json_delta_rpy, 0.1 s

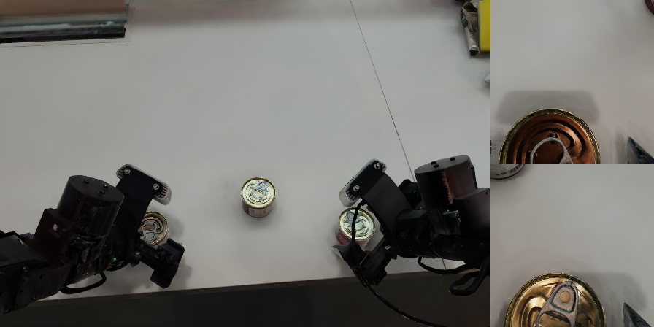R 226 -175 26, 45 43 -78, 69 -72 -1, 88. L 238 132 27, 52 -35 -78, -56 -83 0, 88. Camera -42 9 609, 56 -3 -83, -6 -100 0

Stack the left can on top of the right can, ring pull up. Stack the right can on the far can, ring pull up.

{"right": {"position": {"x": 0.4, "y": 0.0, "z": -1.2}}, "left": {"position": {"x": 0.6, "y": -0.2, "z": -0.9}}}
